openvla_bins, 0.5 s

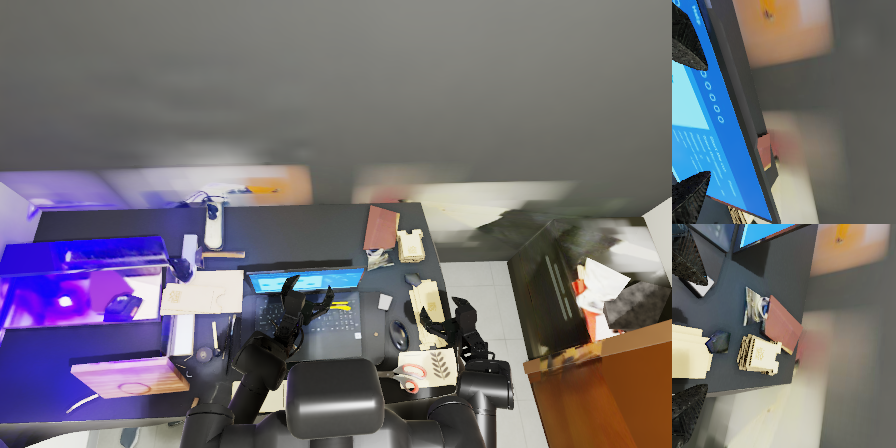R 311 236 1270, -25 -47 85, 95 -28 13, 95. L -62 167 1278, 32 -60 74, 94 31 -16, 95. Camera 1467, 0 -43 -90

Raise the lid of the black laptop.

128 128 128 128 128 128 255 127 111 137 127 128 128 255
